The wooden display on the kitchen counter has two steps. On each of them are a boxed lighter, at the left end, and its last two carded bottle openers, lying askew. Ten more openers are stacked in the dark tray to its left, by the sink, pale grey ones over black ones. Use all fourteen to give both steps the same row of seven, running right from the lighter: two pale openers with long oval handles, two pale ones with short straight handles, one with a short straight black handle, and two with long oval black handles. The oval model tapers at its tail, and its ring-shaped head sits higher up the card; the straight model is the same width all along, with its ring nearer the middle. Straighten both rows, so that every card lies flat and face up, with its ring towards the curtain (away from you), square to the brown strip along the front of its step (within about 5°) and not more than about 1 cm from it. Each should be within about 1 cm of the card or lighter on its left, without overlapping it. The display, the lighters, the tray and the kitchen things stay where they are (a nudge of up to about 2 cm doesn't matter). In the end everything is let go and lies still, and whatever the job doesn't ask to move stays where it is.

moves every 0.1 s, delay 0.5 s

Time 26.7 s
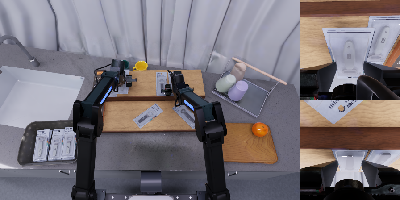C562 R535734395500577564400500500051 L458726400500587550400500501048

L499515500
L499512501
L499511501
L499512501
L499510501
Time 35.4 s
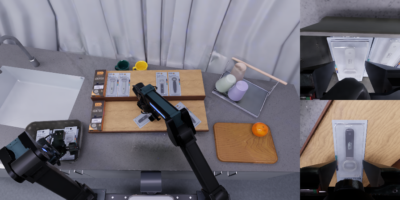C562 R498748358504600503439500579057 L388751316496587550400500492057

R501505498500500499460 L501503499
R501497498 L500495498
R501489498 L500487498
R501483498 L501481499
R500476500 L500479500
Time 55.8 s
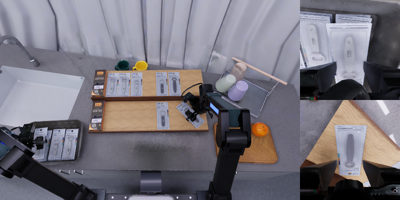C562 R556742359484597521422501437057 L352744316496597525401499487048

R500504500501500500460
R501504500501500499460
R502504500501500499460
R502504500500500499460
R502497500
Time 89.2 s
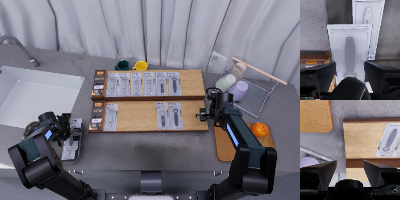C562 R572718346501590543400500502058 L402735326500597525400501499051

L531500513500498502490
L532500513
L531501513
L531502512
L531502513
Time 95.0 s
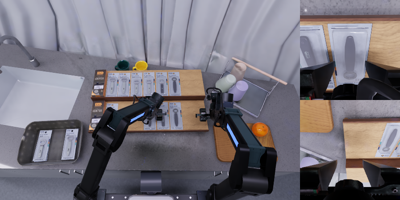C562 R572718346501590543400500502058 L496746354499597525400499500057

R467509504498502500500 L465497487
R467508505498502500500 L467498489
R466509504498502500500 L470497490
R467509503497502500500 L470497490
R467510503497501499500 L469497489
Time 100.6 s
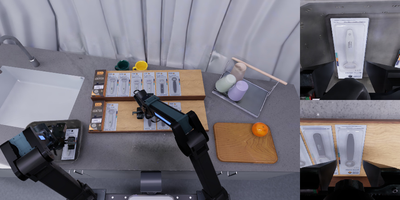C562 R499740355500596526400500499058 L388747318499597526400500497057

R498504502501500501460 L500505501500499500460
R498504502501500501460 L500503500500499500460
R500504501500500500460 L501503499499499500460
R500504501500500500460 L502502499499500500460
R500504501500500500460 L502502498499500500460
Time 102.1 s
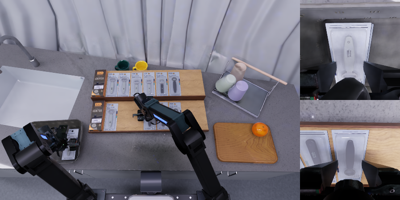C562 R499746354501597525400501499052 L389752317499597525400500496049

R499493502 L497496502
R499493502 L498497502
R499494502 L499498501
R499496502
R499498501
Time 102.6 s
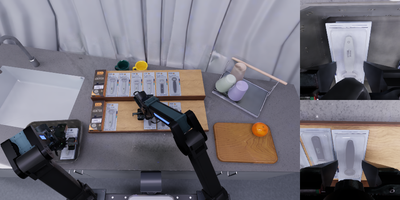C562 R499743355501597525400501499052 L389748317499597525400500496049

hold
hold
hold
R504494500 L501492501
R508488500 L503484501
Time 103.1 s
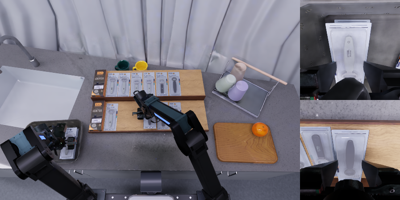C562 R498741355500596526400500499052 L389748318498597526400499496049

R521490501 L509475505
R533496501 L515471508
R538500502 L522475511
R536500503 L527482513
R534500503 L531492515499499499490
R534501502 L532497517
R534500502 L532500518
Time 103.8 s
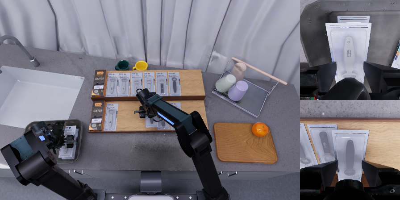C562 R503737355500596527400500500052 L390741319498596526400499497049

R534500502 L531500519500499500490
R534500503 L530499520
R535500503 L530500520
R534500502 L531501519
R534500502501498500490 L531502520
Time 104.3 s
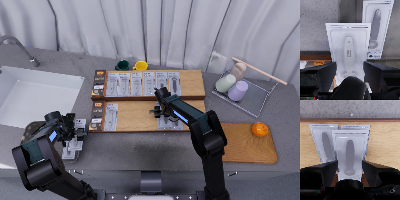C562 R524737355501597526400501501052 L407735326500597525400500499049

R534501502 L531501521
R535501502 L531502520
R528510502 L531502519
R520519502 L530502519500499500490
R507523501 L530502519
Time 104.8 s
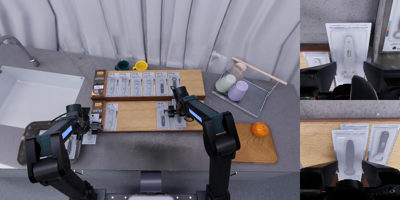C562 R541737355501597526400501501052 L423735334500597525400500500049

R501522500 L531502518
R498516501 L531503518
R498513501 L531503518
R498508500 L530503518
R498505499 L528503517
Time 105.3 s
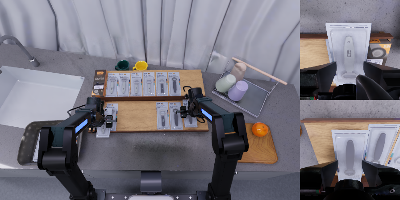C562 R554741356502596526400501501052 L439735343501597526400501501048

R498503499 L517503511
R498503499 L511509507
R498503499 L508515506
R499503499 L508516507
R499502499 L507510507
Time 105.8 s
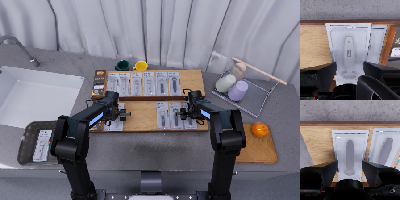C562 R554745356501596527400501501052 L454736351501597526400501501048

L502509506
L499510504
L498511503
L498510502
L498508502
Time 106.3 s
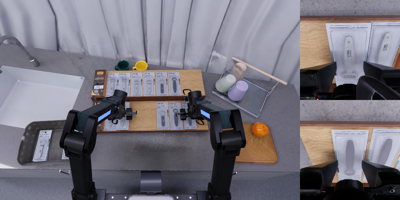C562 R554746356500596527400500500052 L460740353501597524400501500048

L498508502
L498509502
L498508502
L498505502
L498503502
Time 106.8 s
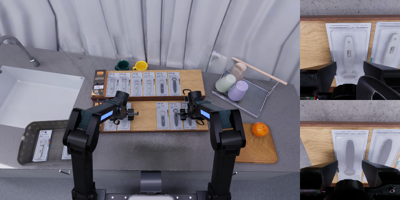C562 R553746356500596527400500500052 L461744354501597525400501500048

L498503502
L498503501
L499502501
hold
hold
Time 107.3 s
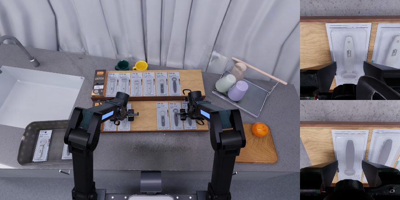C562 R553746356500596527400500500052 L461746354501597525400501500048

hold
hold
R500500500500500500514 L500500500500501500514
R500500500500500500506 L500500500500501500508
L500500500500501500506
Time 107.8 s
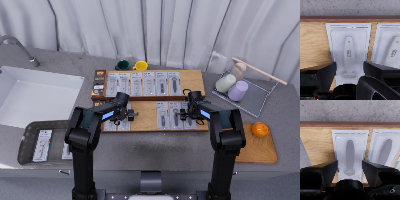C562 R553746356500596527400500500052 L460746354500597525400500499048

hold
hold
hold
hold
R500493500 L500492499
R500486500 L500484499
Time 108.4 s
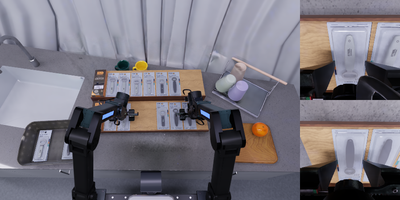C562 R553746356500596527400500500058 L460746354500597525400500499057

R501473500 L498472498
R502465501 L496466498
R510466496503501500500 L483476491
R518470491504501500500 L472488484
R524474488505501500500 L466497480
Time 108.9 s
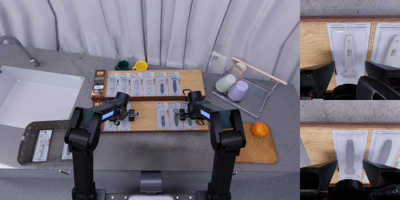C562 R553746355500596526400500500058 L460745354500597525400500500057

R525476488506500500500 L468498483
R526477489507500500500 L469498485
R525476491508500500500 L469498485501500500500
R523477492507500500500 L469498484
R522478492507500500500 L469498484
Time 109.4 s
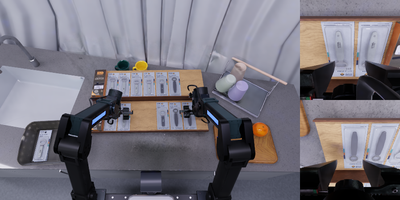C562 R559730353500595531400500501058 L451736349499597524400499499057

R514485494505500500500 L468498485
R507491498503499500500 L469497485
R502495501 L469497485
R501496501 L469498484
R500497501 L469498484
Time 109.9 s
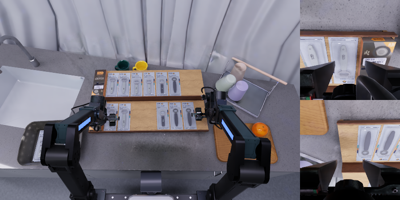C562 R570721347501592539400500502058 L436736342498597524400499498057

R500497501 L470498484
R500497501 L469498484501501500500
R500497501 L469498484
R500498501 L469498484
L470499484
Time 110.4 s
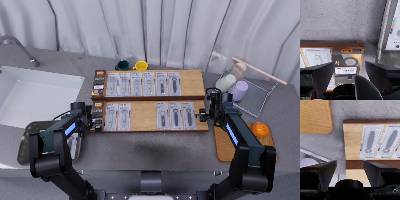C562 R572719346501591542400500502058 L418735334498597524400499497057

L472505484
L474511484
L479517488
L484518492502501499500
L489516495
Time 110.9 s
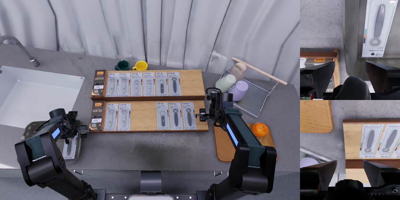C562 R572718346501591542400500501058 L402735326497597525400498496057

L494508498
L496507499
L496509499
L496510498
L498507499
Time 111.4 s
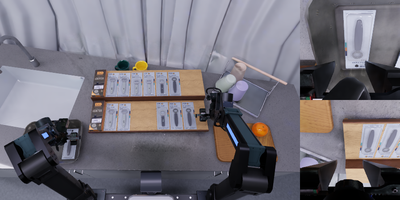C562 R572718346501590543400500501058 L391743320498597525400499497057

L499506499
L499506499
L499505499
L500504500
L500505500
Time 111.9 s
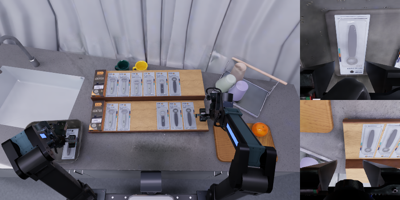C562 R572718346501590543400500501058 L388747319498597525400498497057

L501503500
hold
L502500501
L503500501
L503500501
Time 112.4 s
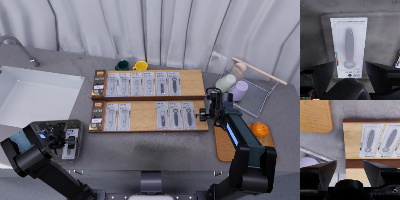C562 R572718346501590543400500501058 L387749319498597525400498497057

L502500500
hold
hold
hold
hold
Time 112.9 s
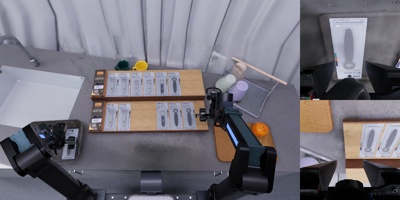C562 R572718346501590543400500501058 L387750319498597526400499497057

L500507500
L500514500
L500518500
L499517501
L499513502
L499510502
L500505502500500500460
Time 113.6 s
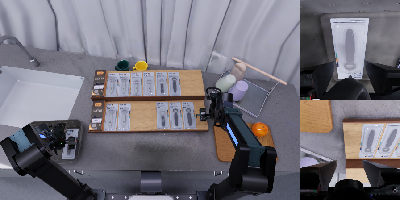C562 R572718346501590543400500501058 L388752319499597526400500497057

L500503501500500500460
L501503499499500500460
L501503499499500500460
L501503499499500500460
L501496499
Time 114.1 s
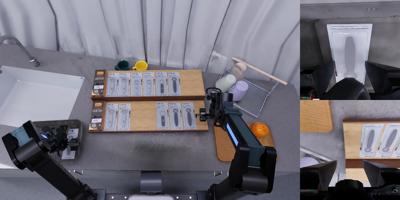C562 R572718346501590543400500501058 L387757319499596526400500498052

L501488498
L501482498
L499479500
L499486500
L499494499
L499497499
